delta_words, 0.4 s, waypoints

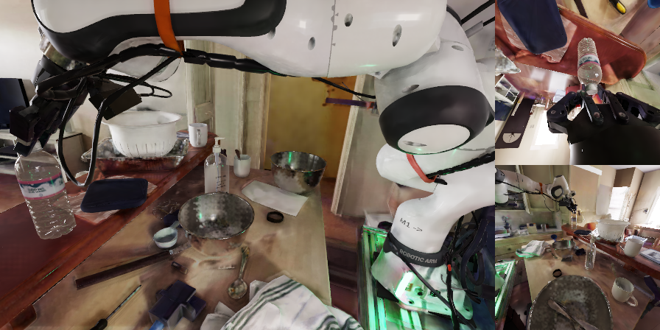R -380 143 407, -59 81 -4, 9 2 -100, 33. Camera 505, 2 38 93, 100 -4 0

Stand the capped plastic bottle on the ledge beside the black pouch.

R right 8 down 4 near 2 tipnear 1 ccw 1 close 33
